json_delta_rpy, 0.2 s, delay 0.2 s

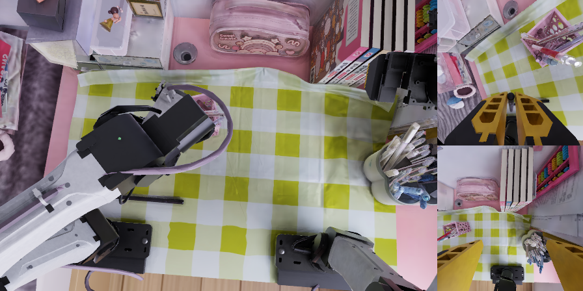R 272 -272 318, 47 2 -88, 1 -100 -2, 94. L 193 126 168, 39 19 -90, -32 -89 -32, 10. Camera 49 -8 801, 21 2 -98, 7 -100 0

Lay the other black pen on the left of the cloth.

{"left": {"position": {"x": 3.6, "y": 15.2, "z": -13.3}, "rotation": {"roll": -0.5, "pitch": 4.9, "yaw": -0.7}, "grip": 0.00}}
